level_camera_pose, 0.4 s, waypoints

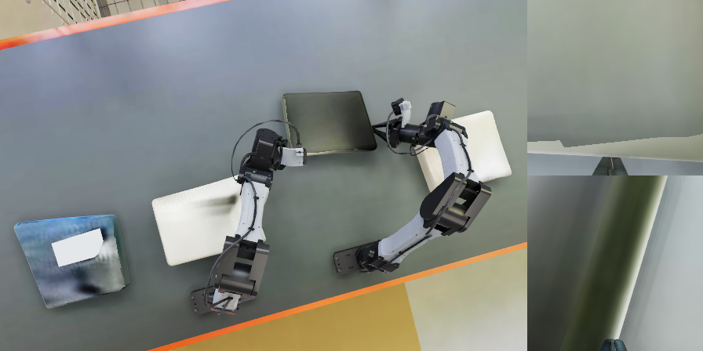R 450 1070 163, -73 64 24, 67 59 45, 0. L 162 1067 117, 53 72 45, 13 45 -88, 0. Camera 1106, 9 100 1, 100 -9 0
R613767291427564524567559545000 L540767279553572545513545412000

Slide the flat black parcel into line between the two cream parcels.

R611764277423561519561562549000 L553758258561568539510543410000
